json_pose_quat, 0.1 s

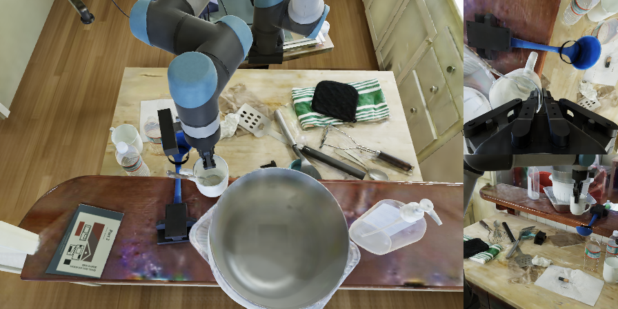R 666 -182 281, -1 1 -100, -97 -25 1, 6. Camera 989 -115 935, -45 -1 -89, -2 100 0
{"arm": {"position": [0.666, -0.182, 0.281], "rotation": [0.000, -0.789, 0.614, 0.007], "gripper": 0.006}}

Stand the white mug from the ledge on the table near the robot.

{"arm": {"position": [0.631, -0.169, 0.311], "rotation": [0.001, -0.836, 0.548, 0.002], "gripper": 0.000}}
